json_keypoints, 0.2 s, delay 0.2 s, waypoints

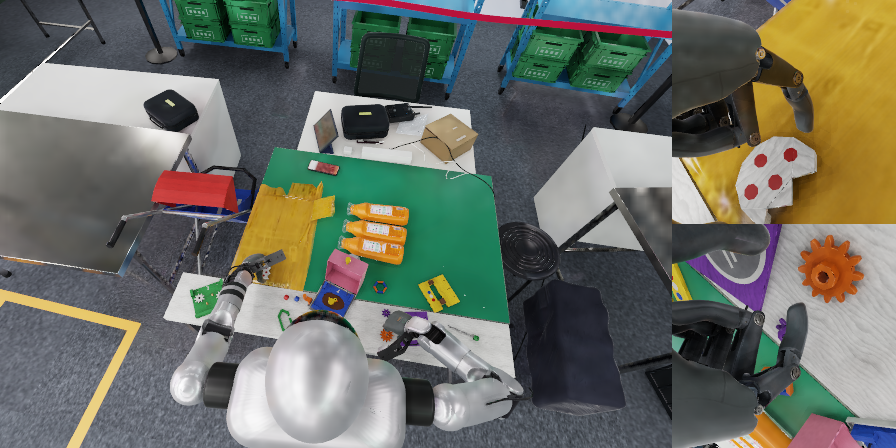R 273 -244 53, 0 2 -100, 49 87 2, 36, tips 16 98 123, 8 134 140, -4 97 79, -24 102 82, -45 98 76. L 500 291 29, 8 -30 -95, -100 -5 -7, 72, tips -7 -70 136, -7 -151 145, -11 -95 78, -31 -98 78, -52 -94 71. Camera -85 -23 1341, 54 2 -84, 8 -100 3
{"right": {"points": [272.5, -245.9, 173.2, 259.3, -268.6, 52.8, 286.8, -219.4, 53.7], "thumb": [16.1, 98.3, 123.2], "index": [8.2, 134.2, 140.0], "middle": [-4.2, 96.9, 78.6], "ring": [-23.8, 102.0, 82.3], "little": [-45.2, 98.5, 75.7]}, "left": {"points": [490.5, 327.8, 142.4, 454.3, 289.1, 25.3, 546.0, 293.6, 31.7], "thumb": [-6.5, -69.9, 136.4], "index": [-7.2, -150.6, 145.3], "middle": [-11.4, -95.3, 77.7], "ring": [-30.9, -98.3, 78.2], "little": [-51.6, -94.1, 71.3]}}

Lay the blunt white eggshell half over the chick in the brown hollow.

{"right": {"points": [272.7, -246.0, 173.6, 258.4, -270.1, 53.3, 287.0, -219.0, 54.0], "thumb": [16.7, 100.1, 121.6], "ring": [-23.8, 102.0, 82.2]}, "left": {"points": [492.2, 327.7, 130.5, 461.2, 289.8, 13.5, 543.2, 293.2, 19.5], "thumb": [-5.7, -77.3, 134.6], "index": [-6.9, -148.4, 145.2]}}
